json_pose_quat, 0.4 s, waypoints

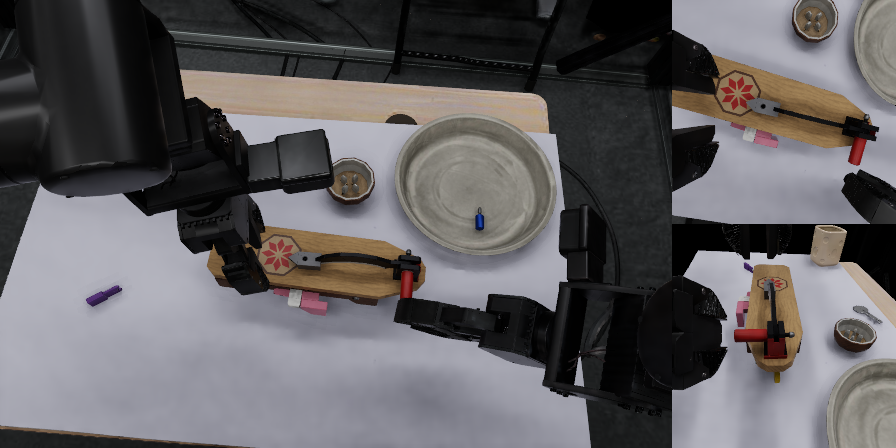R 323 -55 137, 25 71 -66, -3 -68 -74, 0. L 375 131 155, -1 -18 -98, -98 -20 4, 32. Camera 155 21 759, 41 3 -91, 7 -100 0
{"right": {"position": [0.323, -0.055, 0.137], "rotation": [0.398, -0.909, 0.064, -0.110], "gripper": 0.000}, "left": {"position": [0.375, 0.131, 0.155], "rotation": [0.072, 0.773, -0.627, 0.055], "gripper": 0.032}}

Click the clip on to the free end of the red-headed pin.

{"left": {"position": [0.359, 0.290, 0.124], "rotation": [-0.021, 0.854, -0.515, -0.066], "gripper": 0.033}}
